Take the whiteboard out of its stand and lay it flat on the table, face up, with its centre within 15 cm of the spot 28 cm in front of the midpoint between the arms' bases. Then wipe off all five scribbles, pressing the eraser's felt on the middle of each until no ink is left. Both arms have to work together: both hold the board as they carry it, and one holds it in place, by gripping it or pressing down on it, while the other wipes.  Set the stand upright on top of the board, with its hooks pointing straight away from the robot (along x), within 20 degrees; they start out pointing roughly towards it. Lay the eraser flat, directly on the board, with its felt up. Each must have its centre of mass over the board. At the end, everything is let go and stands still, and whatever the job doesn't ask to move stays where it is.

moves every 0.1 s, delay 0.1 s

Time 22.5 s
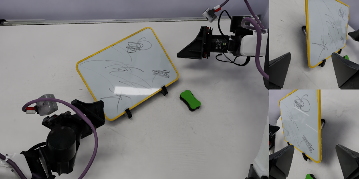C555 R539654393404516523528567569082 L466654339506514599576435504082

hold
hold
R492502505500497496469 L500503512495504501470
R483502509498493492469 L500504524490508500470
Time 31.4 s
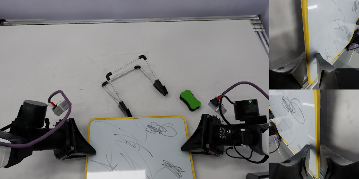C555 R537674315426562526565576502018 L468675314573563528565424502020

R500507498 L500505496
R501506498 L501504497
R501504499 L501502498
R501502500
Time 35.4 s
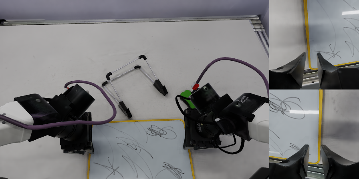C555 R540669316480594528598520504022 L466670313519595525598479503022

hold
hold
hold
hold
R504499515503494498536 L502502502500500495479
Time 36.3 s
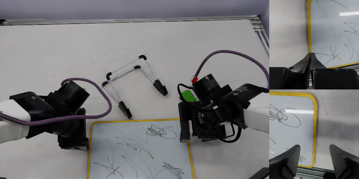C555 R543669324483595527598514511058 L464671316524594525596474506000

R506492543509480496500 L512508496496505483500
R507493545509480496500 L513507496496506482500
R507494544509480496500 L514506497497506482500
R507494542508481496500 L513507496497506482500
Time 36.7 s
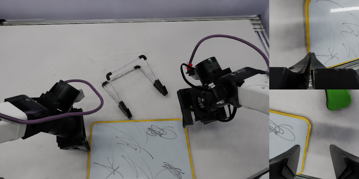C555 R545667335483594530596510526058 L465672316534591522593464506000

R503495531507485497500 L512507494497505486500
R501495526507486498500 L512506494497505488500
R501496522506488498500 L511506494497505489500
R502496523505490499500 L509506494496505489500
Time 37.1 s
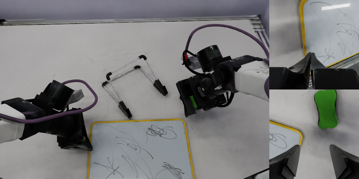C555 R547666344482593531592505539058 L467673317544587521589454504000

R502496522505492499500 L507507493496504490500
R500496518505493499500 L507506492497504491500
R500496515504493500500 L507506491497504492500
R499497515504494500500 L507505492497504492500
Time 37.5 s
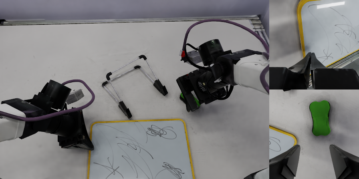C555 R549666349482593532589502545058 L468674317549585519586449504000

R500497515504495500500 L507505492497504493500
R499497514504495500500 L506506492497504493500
R498497512504496500500 L506506491497504494500
R498497510503497501500 L505506491497503494500
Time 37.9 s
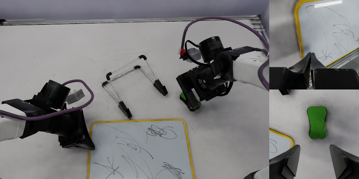C555 R549666352482593533587500549058 L468674318552583519585447504000

R498497508503498501500 L504505491497503495500
R498498506 L504504491497503495500
R497498506 L504504491498503496500
R497498505 L503504492498502497500
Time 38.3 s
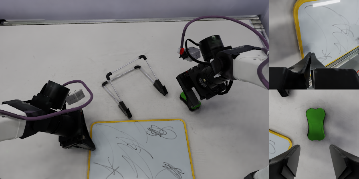C555 R550666353481593533586499551058 L469675317554582517583445503000

R497498505 L503502495499502498500
R497498505 L503500498
R498498504 L502499499
R498499502
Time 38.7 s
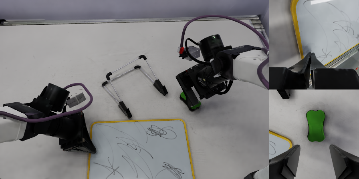C555 R549665354480592534586499551058 L470676316556581515582443503000

hold
hold
hold
hold
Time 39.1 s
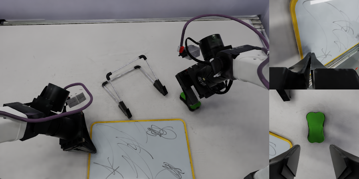C555 R549665354480591535586499551058 L470676316556581515582443503000

R498508505499499500500 L499503500
R496513511499497500500 L499505500
R495516513500497500500 L499506500
R495515512501497500500 L499508500
R496511510 L500508501
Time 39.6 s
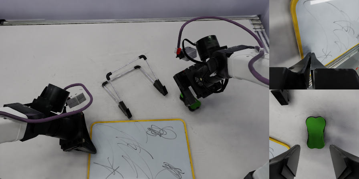C555 R548669357480592533585500553058 L470676316556581515582443503000

R496508508 L500507501
R497509505 L500506501
R497509503 L500505501
R497510503 L499506501
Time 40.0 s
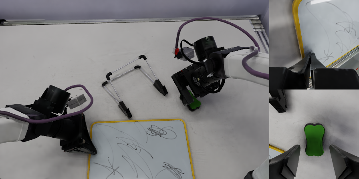C555 R547672359479592534585499553058 L470678316556581515582443503000

R497511501 L499506500
R498509499 L499508500
R499506498 L498510499
R500504497 L497510499
